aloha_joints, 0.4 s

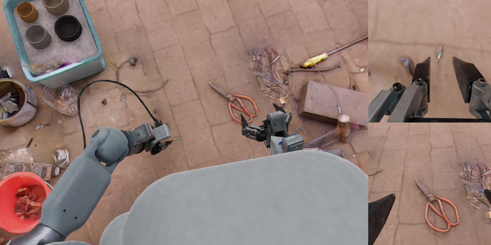R joints -114 73 28 123 12 -15 3, 306 -220 232, 81 10 -58, 13 -99 1, 101. L joints 65 -56 9 -93 12 24 43, 294 52 66, 12 -53 -84, -97 -22 0, 26. Camera 98 35 1189, 21 -4 -98, -17 -98 0
[1.127, -0.975, 0.149, -1.620, 0.208, 0.419, 0.755, 0.26, -1.989, 1.274, 0.495, 2.148, 0.212, -0.254, 0.060, 1.00]

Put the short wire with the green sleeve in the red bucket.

[1.060, -1.003, 0.209, -1.547, 0.255, 0.381, 0.792, 0.26, -1.989, 1.274, 0.495, 2.148, 0.212, -0.254, 0.060, 1.00]
